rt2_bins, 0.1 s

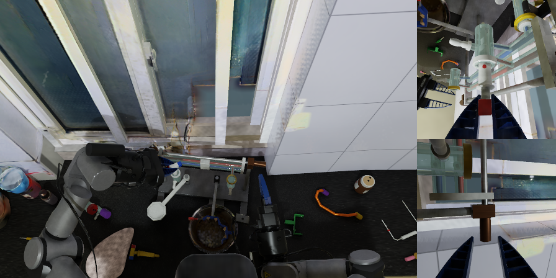R 423 -186 280, 96 14 25, -26 4 97, 31. L 456 98 318, 28 -66 -70, 93 38 1, 13. Camera 45 -24 1316, 45 1 -89, -1 -100 -2

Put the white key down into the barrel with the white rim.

0 128 128 128 128 128 128 176 127 128 127 128 128 118 255
